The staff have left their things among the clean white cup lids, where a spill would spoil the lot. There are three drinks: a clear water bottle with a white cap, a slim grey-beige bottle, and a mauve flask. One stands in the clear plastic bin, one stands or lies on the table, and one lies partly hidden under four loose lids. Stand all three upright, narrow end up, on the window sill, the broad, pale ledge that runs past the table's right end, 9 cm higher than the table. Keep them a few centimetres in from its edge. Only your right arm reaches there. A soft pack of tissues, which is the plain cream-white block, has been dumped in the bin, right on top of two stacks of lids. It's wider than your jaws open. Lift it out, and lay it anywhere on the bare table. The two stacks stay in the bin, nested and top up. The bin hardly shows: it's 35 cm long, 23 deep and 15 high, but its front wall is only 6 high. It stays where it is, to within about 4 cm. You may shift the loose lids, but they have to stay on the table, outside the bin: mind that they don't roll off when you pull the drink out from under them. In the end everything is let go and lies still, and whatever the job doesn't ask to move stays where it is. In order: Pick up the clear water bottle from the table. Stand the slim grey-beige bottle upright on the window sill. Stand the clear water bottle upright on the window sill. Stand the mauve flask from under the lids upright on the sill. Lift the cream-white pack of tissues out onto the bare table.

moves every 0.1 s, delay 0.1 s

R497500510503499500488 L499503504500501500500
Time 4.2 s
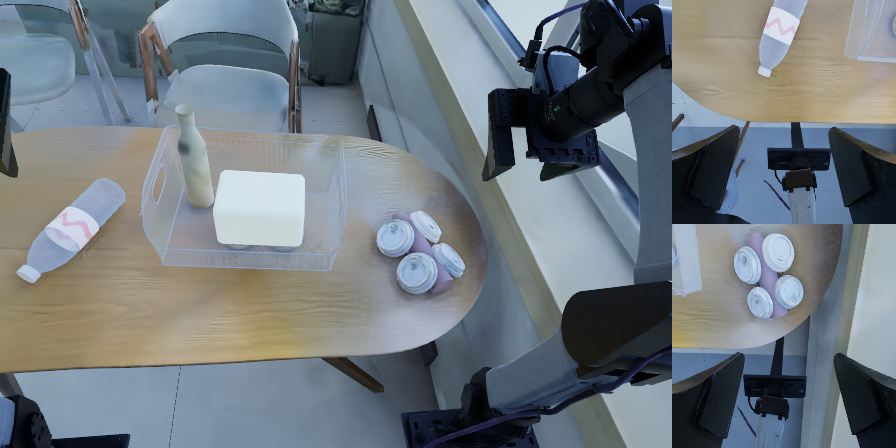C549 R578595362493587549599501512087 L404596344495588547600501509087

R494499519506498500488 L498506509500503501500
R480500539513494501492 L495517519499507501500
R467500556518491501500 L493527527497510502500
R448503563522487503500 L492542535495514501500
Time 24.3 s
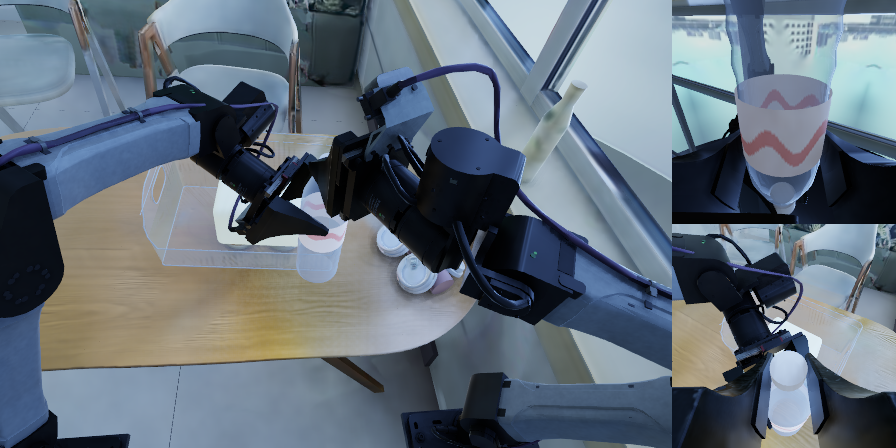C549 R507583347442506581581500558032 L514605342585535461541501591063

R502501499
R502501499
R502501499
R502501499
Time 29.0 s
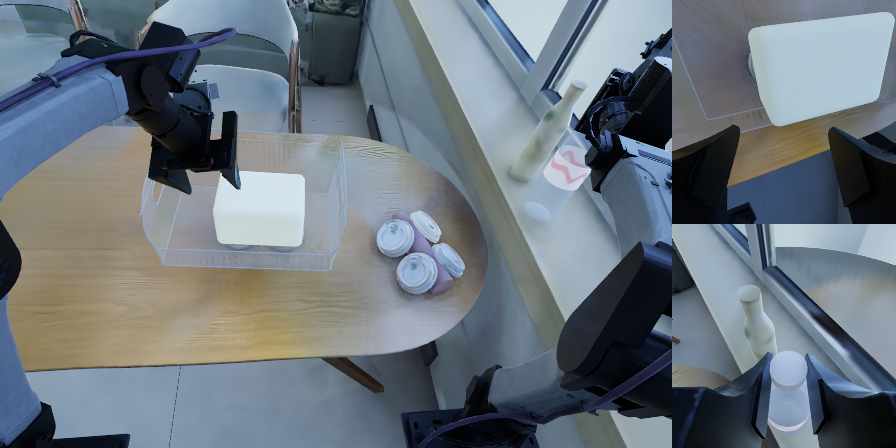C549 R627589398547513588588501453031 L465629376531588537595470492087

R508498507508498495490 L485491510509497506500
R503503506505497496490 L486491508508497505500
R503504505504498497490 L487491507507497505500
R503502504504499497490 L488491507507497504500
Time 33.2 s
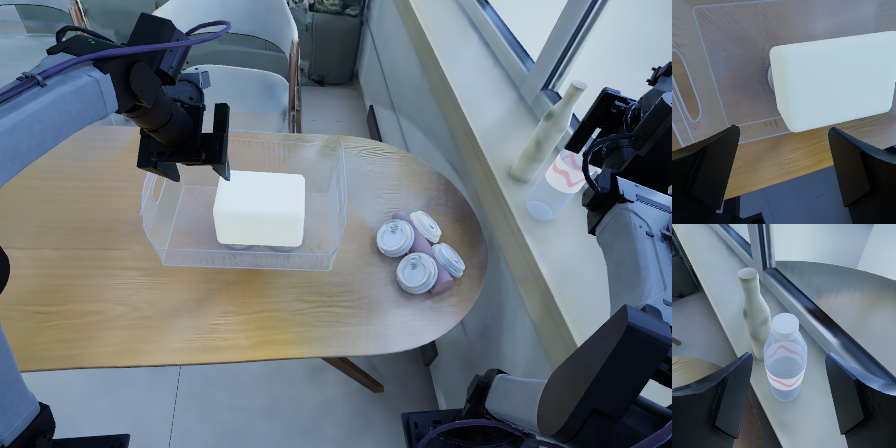C549 R622590384544509589590500456071 L460626379524586545597477491087

R454562508458491517500
R450554522455488514500
R447553528454486511500
R445557527453484508500
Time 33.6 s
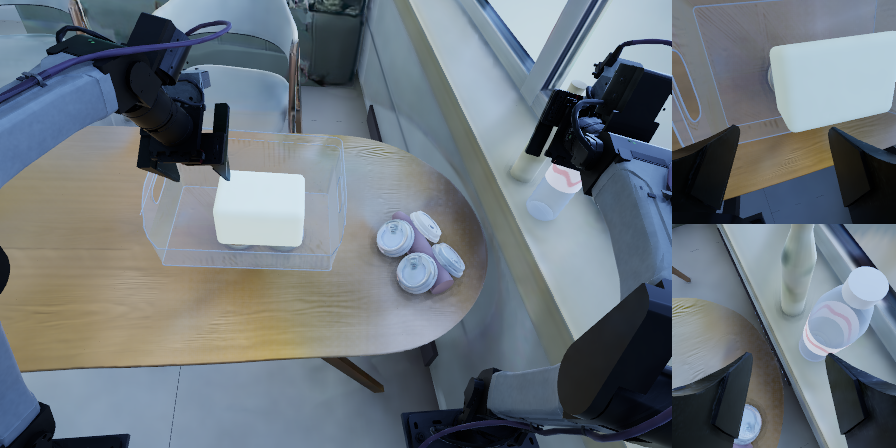C549 R604604393527549583596498471071 L460626379524586545597477491087

R445558524453483505500
R445560518455482502500
R444560513457481500500
R444564505459480499500
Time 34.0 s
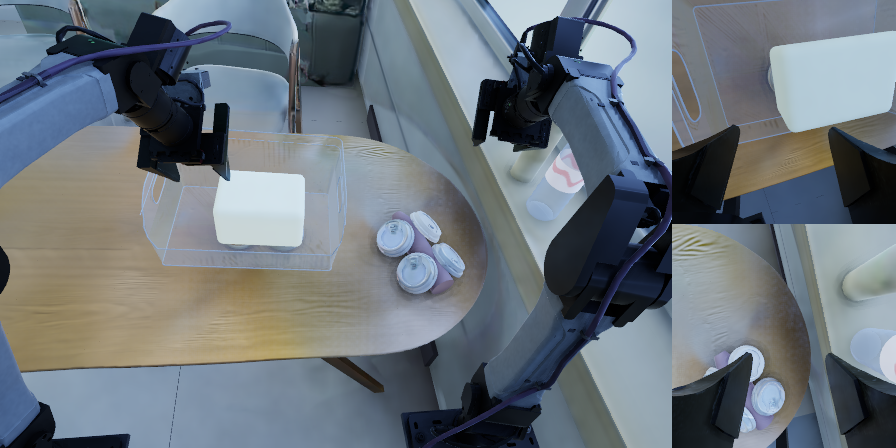C549 R588617406511576564599495489071 L460626379524586545597477491087

R444564500461480498500
R445568492462479498500
R445569487463478498500
R447570481466478498500
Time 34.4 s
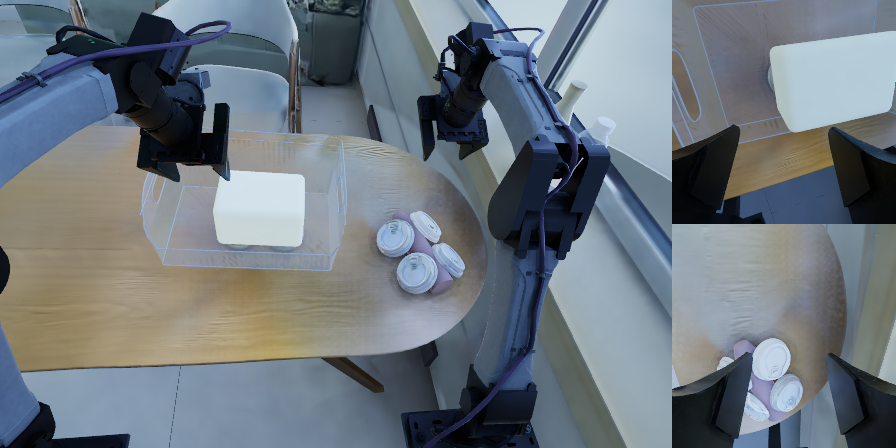C549 R570635414503592539599492511071 L460626379524586545597477491087

R449570478469479499500
R458561477475482500500
R466551480480485500500
R482535475484490500500
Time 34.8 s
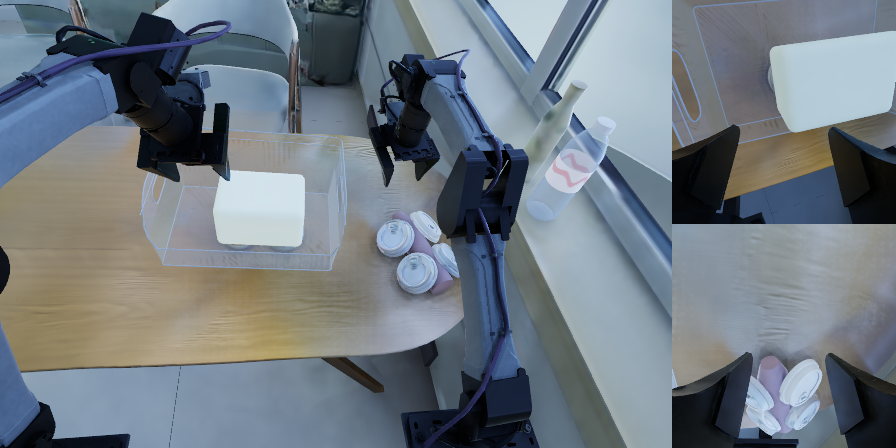C549 R554654414500598519595494531071 L460626379524586545597477491087

R492522471486493500500
R498514472488496500500
R499502481493497501500
R497490491498497502500
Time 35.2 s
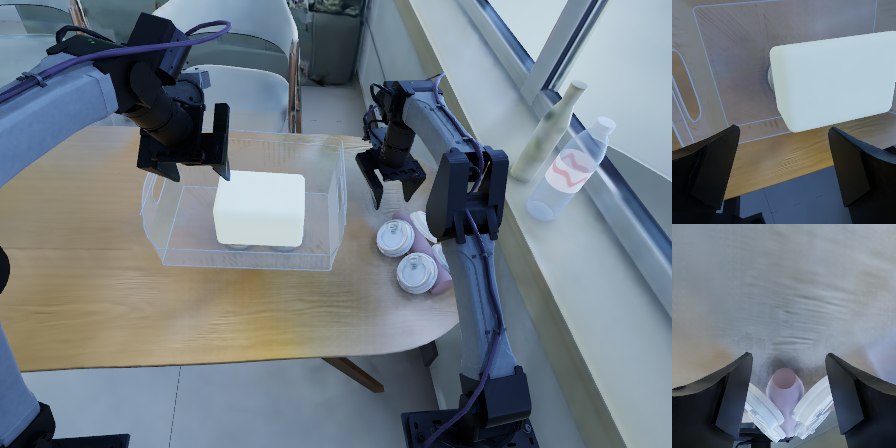C549 R552665408501600506593497536071 L460626379524586545597477491087

R496488492499497502500
R497489491498497502500
R497490491498497502500
R497491491498498501500
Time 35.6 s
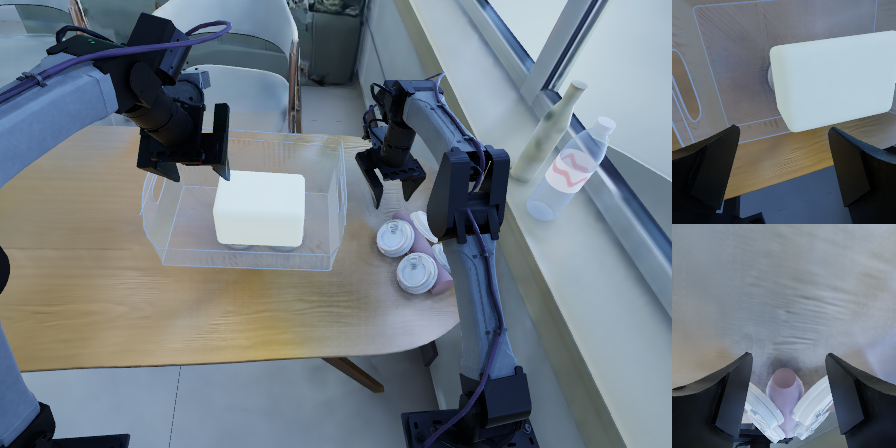C549 R551663409500600508593498537071 L460626379524586545597477491087

R498495491497499501500
R500499492497499500500
R501503492496500499500
R501502494497500499500
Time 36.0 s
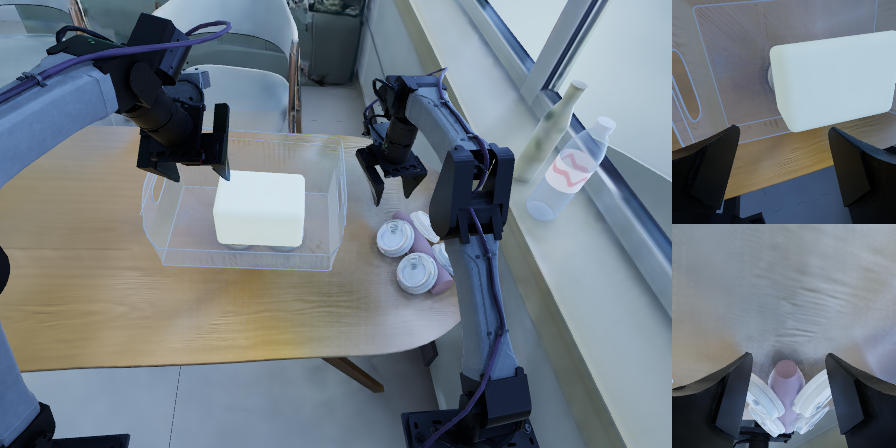C549 R551661408498600507592499538071 L460626379524586545597477491087

R501501497
hold
hold
hold
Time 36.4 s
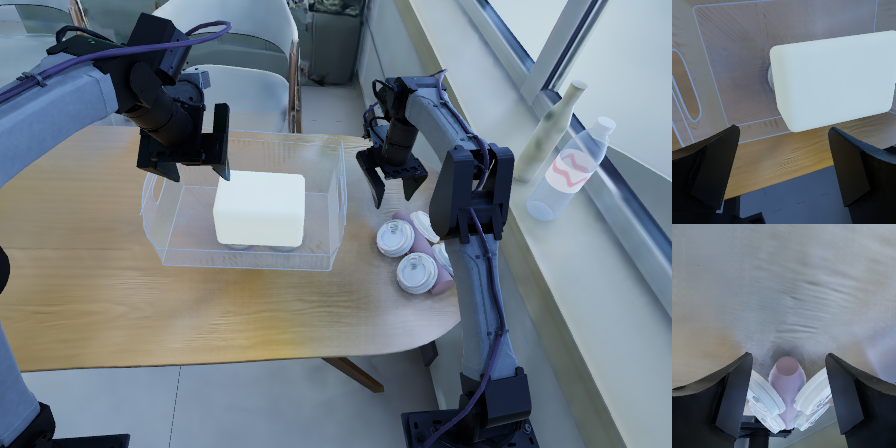C549 R551662406499600505592499538071 L460626379524586545597477491087

R502505497499500500500
R504509493498500500500
R506514486497500499500
R505514487499500500500
R505507490
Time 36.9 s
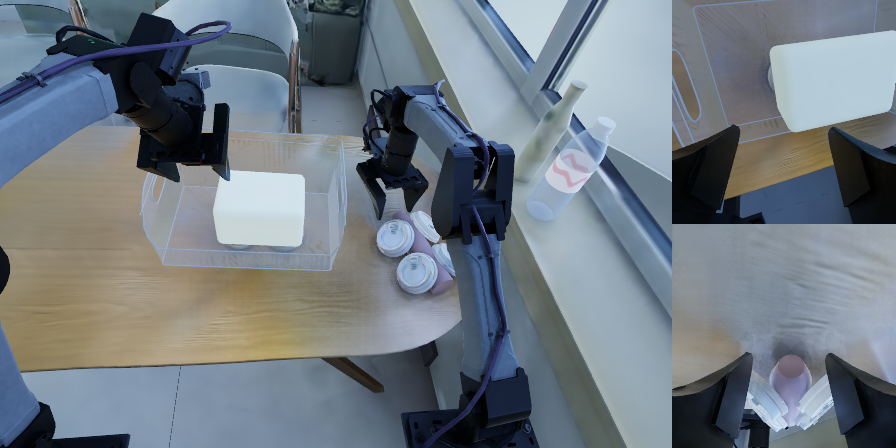C549 R553666400501600497592501538071 L460627379524586545597477491087

R505502494505500501500
R506499497507500501500
R506499498507500501500
R507501497506500501500
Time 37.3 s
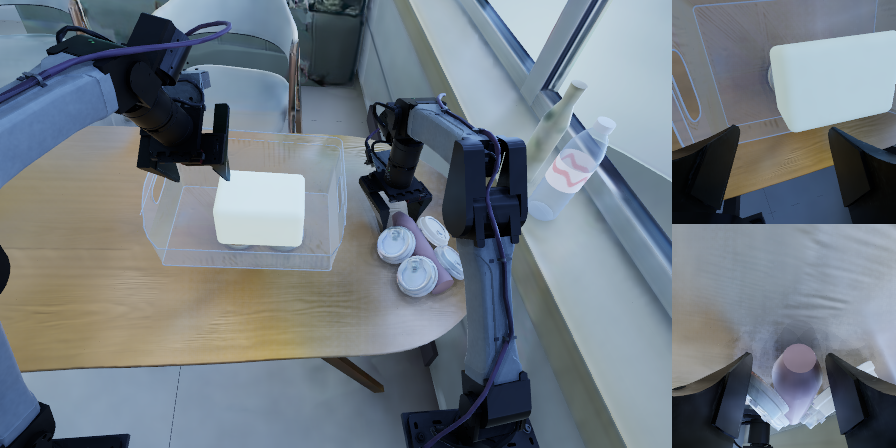C549 R554667393501600495592501539071 L460627379524586545597477491087

R508502497505500501500
R508502500504500501500
R507501501504501501500
R504501505504501501500
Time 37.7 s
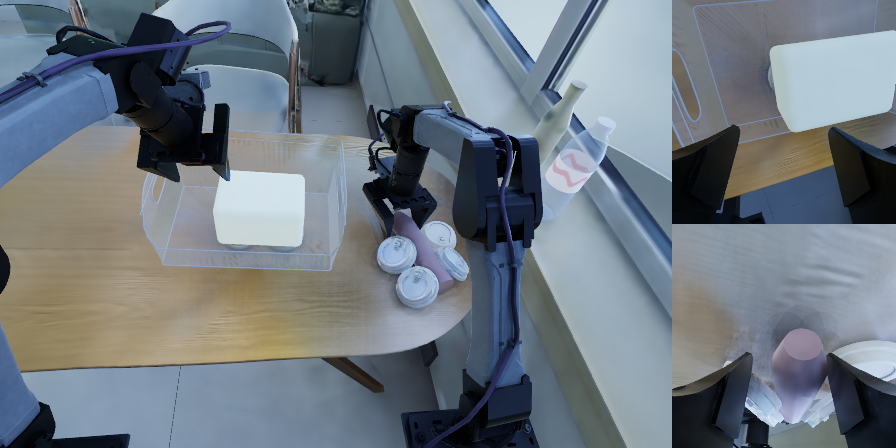C549 R556667389501600495592501539071 L460627379524586545597477491087

R503500506504501501500
R502500508505500501500
R502500508504500501500
R502500508504500501500
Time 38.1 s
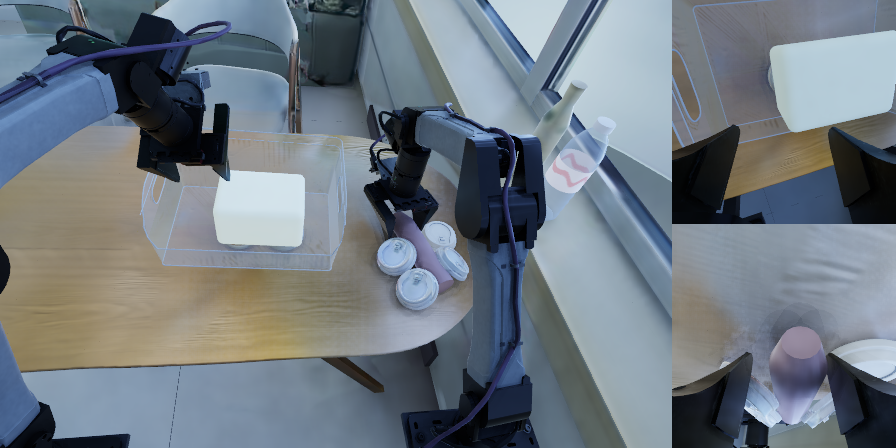C549 R557668388501600495592501539071 L460627379524586545597477491087

R502500508504501501500
R502499507504501501500
R501499505
R500499502
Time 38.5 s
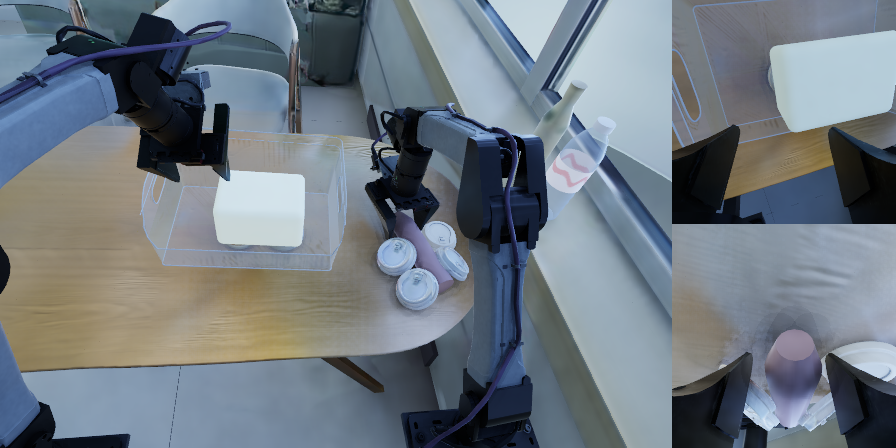C549 R557667390500600498592500539071 L460627379524586545597477491087

hold
R499502499
hold
hold
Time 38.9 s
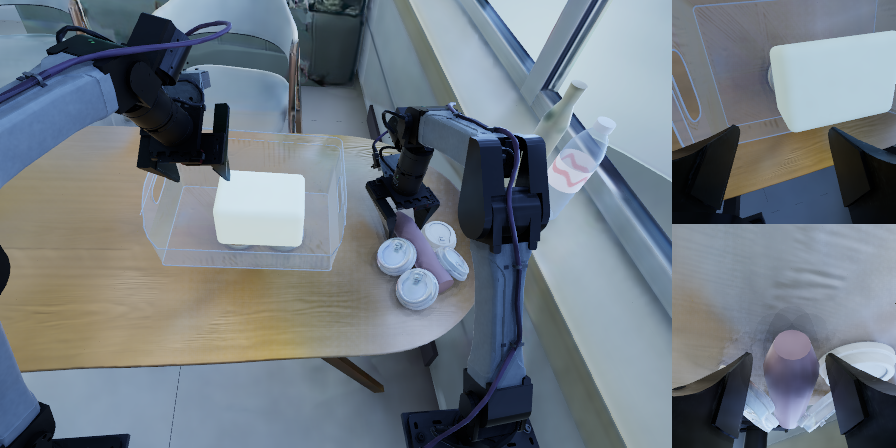C549 R557667390500600499592500538071 L460627379524586545597477491087

hold
R500500499499500499460
R500500499499500499460
R500500499499500499460
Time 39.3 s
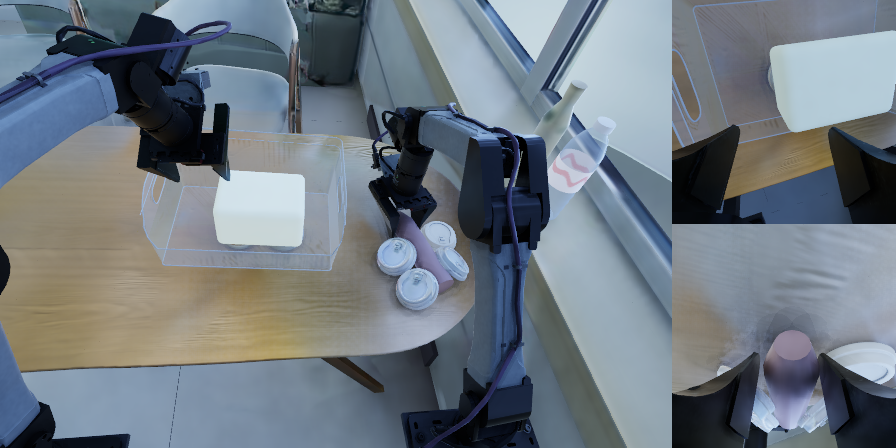C549 R557667390500600499592500539052 L460627379524586545597477491087

R500500499499500500460
R500500499499500500460
R500500499499500500460
hold
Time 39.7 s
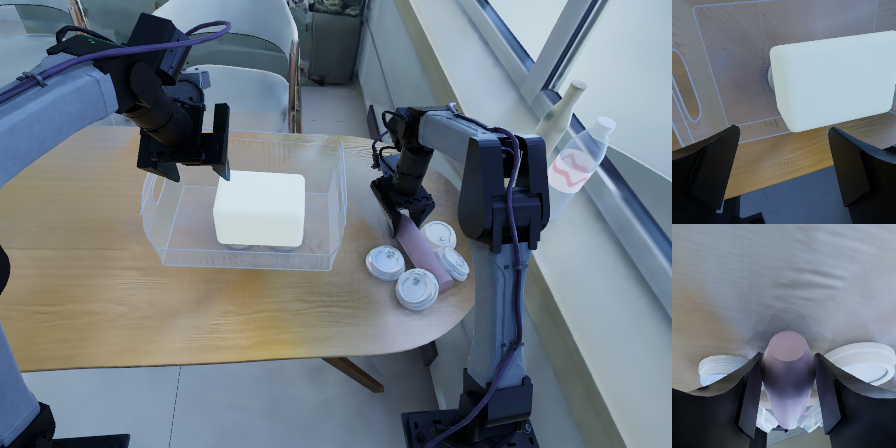C549 R557667390500600499592500539048 L460627379524586545597477491087

hold
R500499500501500500490
R499497500502500501490
R498489506510500504490
R496481512519499507490
R497466510527499511490
R498454511534499513490
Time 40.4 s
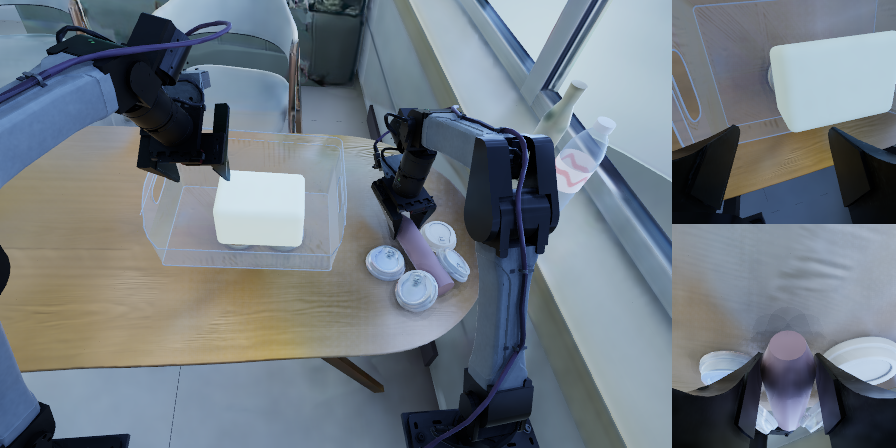C549 R557666389497600505592501539048 L460627379524586545597477491087

R501448507538499514490
R502447505540499515490
R503447499540498515490
R504446496540498515490
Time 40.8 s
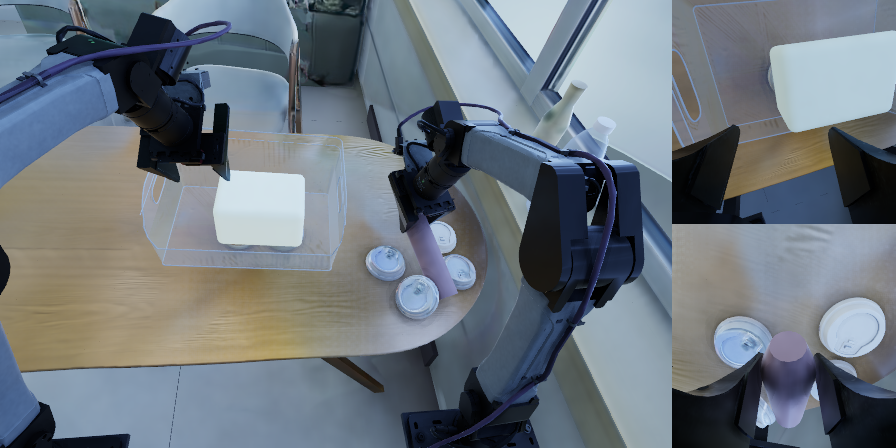C549 R559652382485593533592502538048 L460627379524586545597477491087

R504441493540497515490
R504437491541497516490
R504432488542496516490
R504429484542495516490
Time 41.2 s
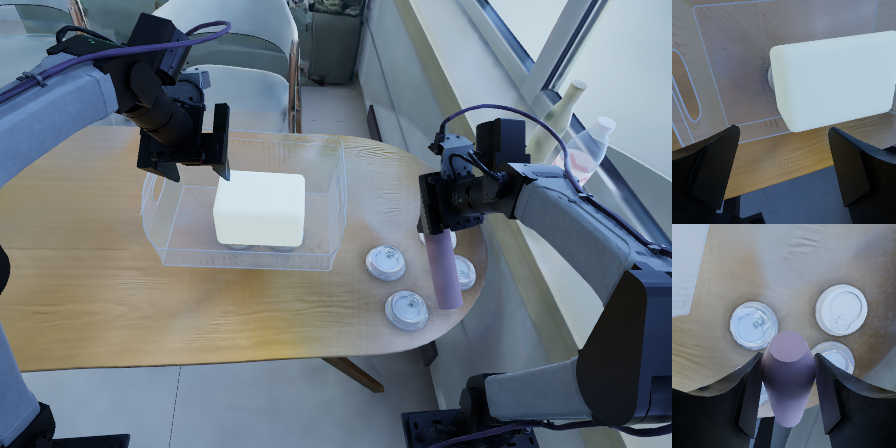C549 R562638372473575561593504537048 L460627379524586545597477491087

R509425485543497512490
R515423487545499508490
R529424494544506500490
R541425499543512494490
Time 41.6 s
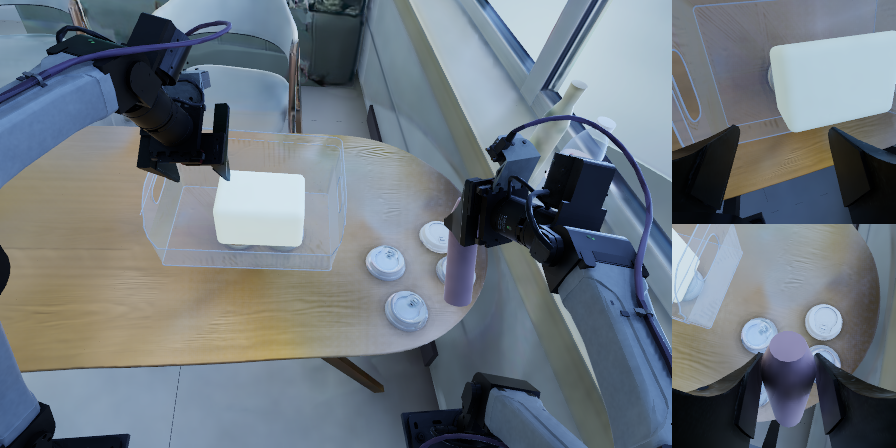C549 R570618362470541586595501532048 L460627379524586545597477491087

R558427507539521489490
R570429510535528487490
R579432512531533488490
R586434512528537489490
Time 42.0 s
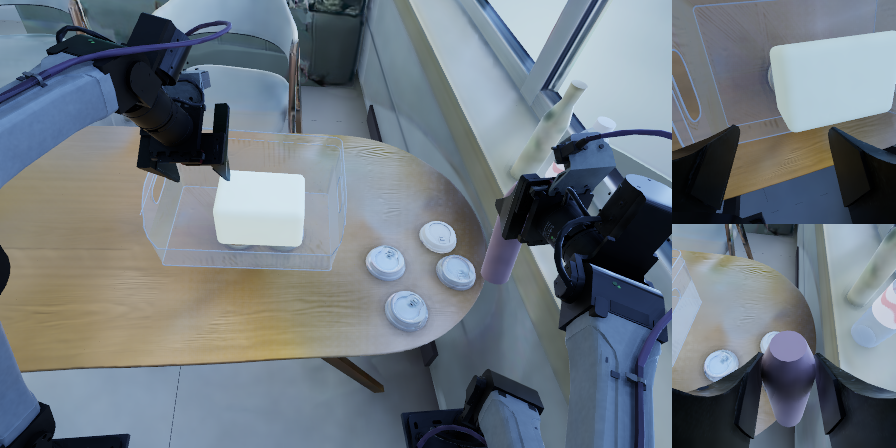C549 R589604361497518598599488505048 L460627379524586545597477491087

R593438512525541493490
R598440510524543496490
R593445512524541498490
R587445513525539498490
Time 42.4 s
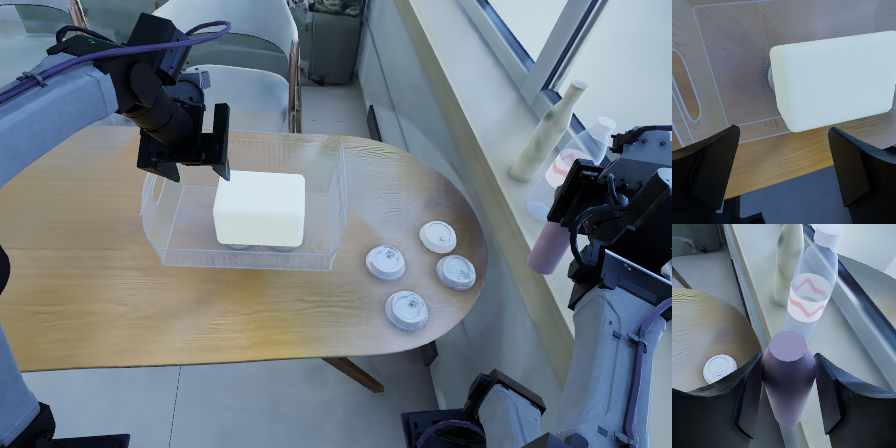C549 R612603365530516594595491471048 L460627379524586545597477491087

R565454515524529497490
R549458514523521495490
R531464509522513492490
R521470506520509490490
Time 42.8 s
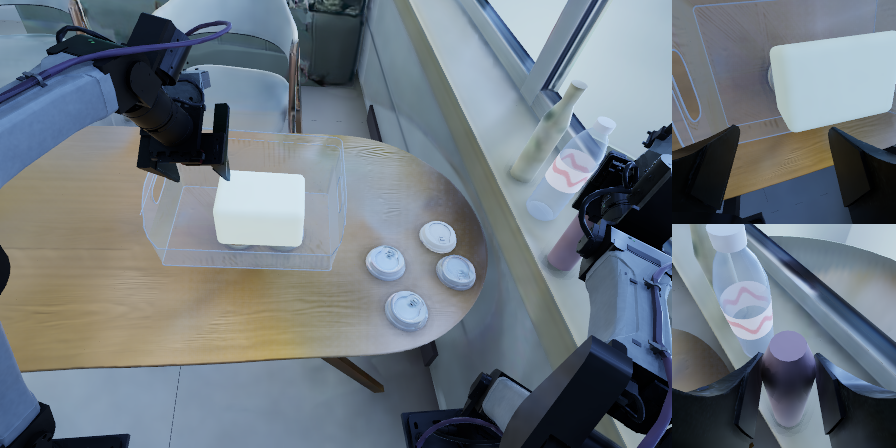C549 R629607370552518584585498448048 L460627379524586545597477491087

R514478503518506490490
R512486501515505491490
R511486502514504492490
R510491502512504493490
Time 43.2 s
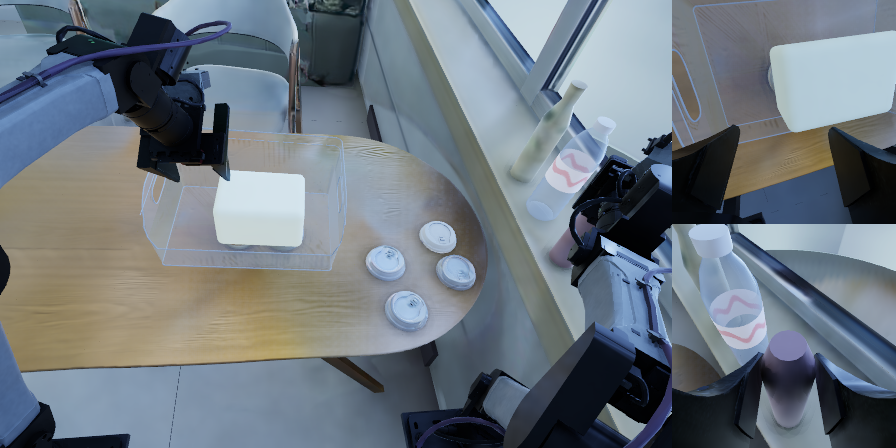C549 R631609371555511583583499445048 L460627379524586545597477491087

R509494501510504494490
R508498500508504496490
R508501500506504497490
R507504500505503498490
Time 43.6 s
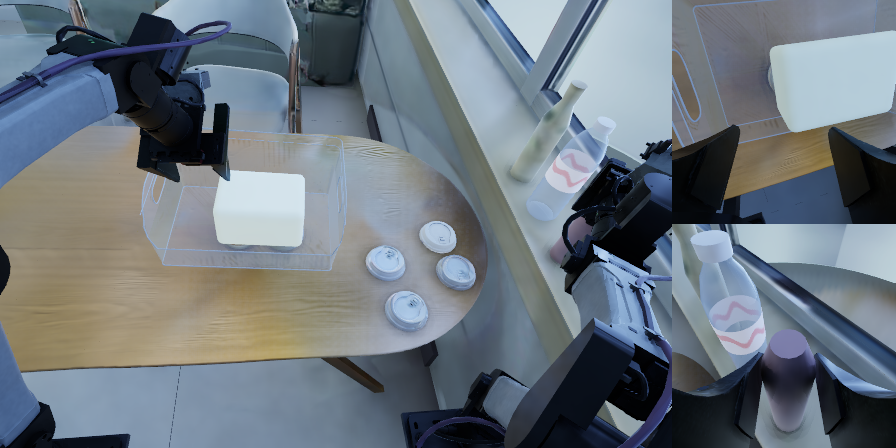C549 R631608371556505583583499444048 L460627379524586545597477491087

R507504500504503498490
R507503500503503499490
R506504499503503499490
R506504499502503499490
